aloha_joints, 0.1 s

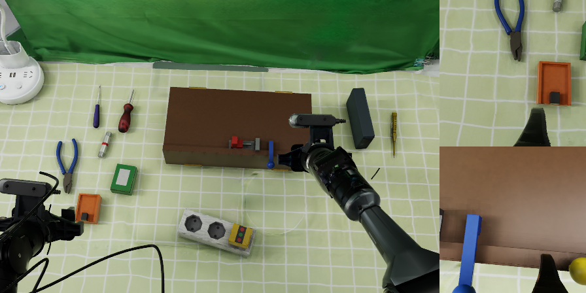R joints 24 105 -73 -16 32 30, 431 -146 105, 49 6 -87, 10 -99 -1, 35. L joints 12 55 -40 -10 45 19, 246 331 175, 57 0 -82, 1 -100 0, 57. Camera 11 9 1027, 42 3 -91, 7 -100 0
[0.207, 0.956, -0.692, -0.176, 0.779, 0.325, 0.57, 0.416, 1.834, -1.267, -0.275, 0.562, 0.525, 0.35]

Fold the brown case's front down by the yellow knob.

[0.207, 0.956, -0.692, -0.176, 0.779, 0.325, 0.58, 0.421, 1.841, -1.271, -0.307, 0.564, 0.550, 0.30]
